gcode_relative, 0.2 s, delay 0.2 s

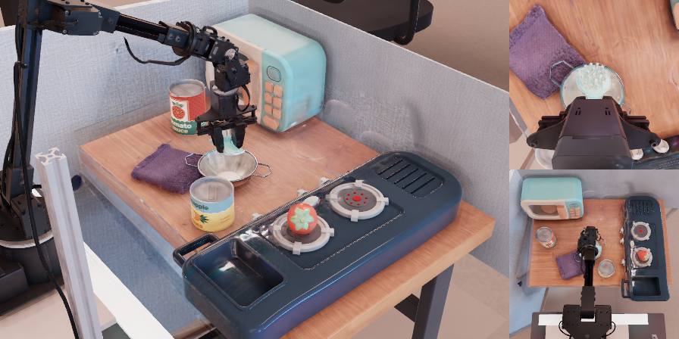R 335 -3 72, 3 4 -100, 95 -31 2, 20. Camera -195 -722 648, 52 63 -58, 77 -63 0

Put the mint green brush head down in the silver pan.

G91 G1 X0.1 Y-2.1 Z-4.8 A-0.1 B0.1 C0.8 S13.3
